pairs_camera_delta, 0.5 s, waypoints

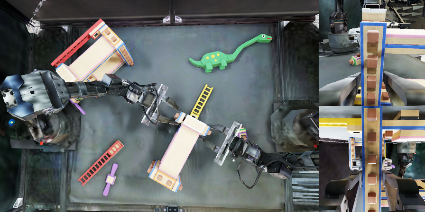R 148 84 737, -86 -44 27, -48 88 -7, 31. L 65 40 747, 88 48 -4, -48 87 -10, 31. Camera 862, -6 -10 -99

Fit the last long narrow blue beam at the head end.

R: position x=+0 y=+1 z=+3 rotation rx=-0.2 ry=+0.9 rz=-0.4 grip=-31 | L: position x=+3 y=+3 z=-2 rotation rx=-1.0 ry=+2.8 rz=-0.3 grip=-31
